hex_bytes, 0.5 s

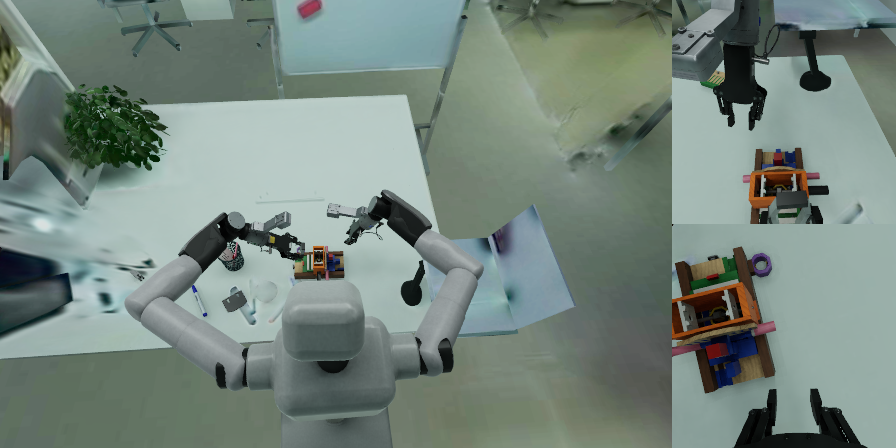R 46 1232 684, -37 92 9, 22 0 97, 33. L -130 1167 597, 75 66 3, 4 0 -100, 44. Camera 1345, 0 86 52, 100 0 0

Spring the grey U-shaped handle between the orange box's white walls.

80080080080080080087787C75EABA807A4681BFFF
